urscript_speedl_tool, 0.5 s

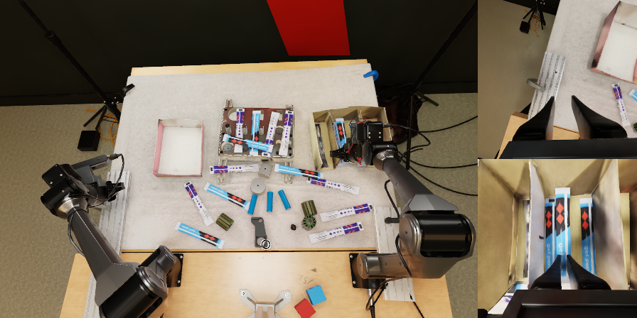R 278 920 389, -6 92 40, 100 5 4, 9. L -446 803 236, -9 95 30, 95 -1 31, 28. Camera 955, -8 92 38, 100 8 0

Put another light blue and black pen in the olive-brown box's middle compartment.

speedl(in_tool([0.000, 0.000, 0.000, 0.00, 0.00, 0.00]), a=5) # right
rq_move(195) # right
speedl(in_tool([-0.001, 0.000, 0.000, 0.00, 0.00, 0.00]), a=5) # left
rq_move(182) # left
